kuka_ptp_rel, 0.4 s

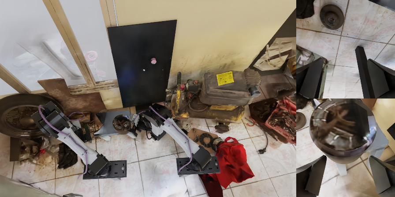R joints 40 177 69 84 -27 -13, 310 123 217, 33 88 -35, 94 -34 3, 86. L joints 45 131 44 2 4 25, 177 412 285, 11 0 -99, 34 -94 3, 87. Camera -112 34 1413, 46 -3 -89, -4 -100 1

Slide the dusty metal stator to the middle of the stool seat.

R: PTP_REL {A1 0.78, A2 0.97, A3 3.63, A4 -1.82, A5 0.35, A6 0.69}
R: GRIP(87.0)
L: PTP_REL {A1 4.21, A2 11.98, A3 6.59, A4 3.71, A5 0.01, A6 3.93}
